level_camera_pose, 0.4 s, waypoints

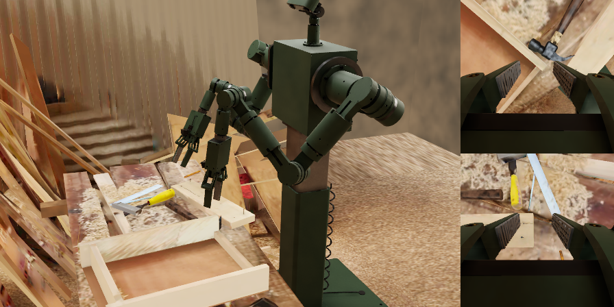R -203 786 2053, -41 84 -34, -59 3 80, 57. L -59 756 1628, -13 99 1, 42 4 91, 58. Camera 896, 0 34 94, 100 0 0
R449696763459584466441503580057 L485689657487599501542504591058

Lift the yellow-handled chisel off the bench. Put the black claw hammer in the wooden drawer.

R444701743455579457432501573058 L472695678496600500571502571060
